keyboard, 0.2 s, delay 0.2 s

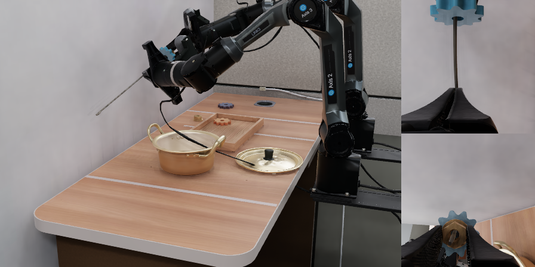R -74 230 1383, -83 31 -47, 12 92 38, 28. L -129 267 1292, -57 15 80, 42 90 13, 3. Camera 484, 0 31 95, 100 0 0

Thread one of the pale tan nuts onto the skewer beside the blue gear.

R> f2 z17 L> x3
